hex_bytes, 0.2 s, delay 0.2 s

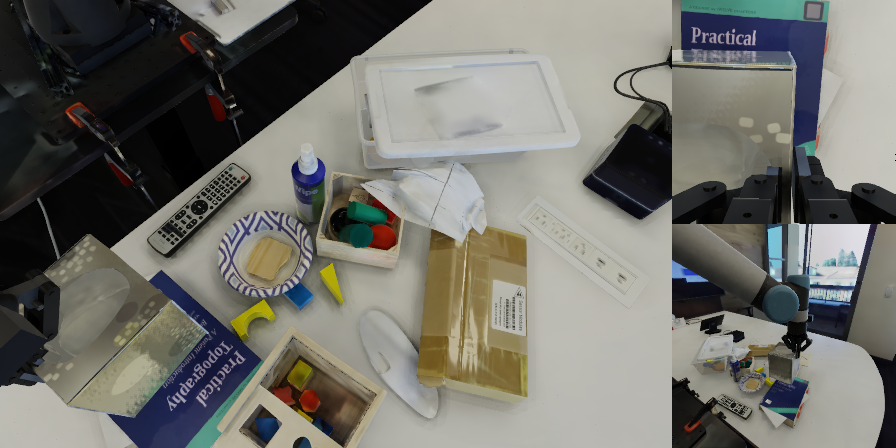R -251 379 60, -1 100 -1, -59 -1 -81, 5. Camera 670, 1 89 45, 100 -1 0

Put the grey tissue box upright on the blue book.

8057FA7FE8058017F7FFF
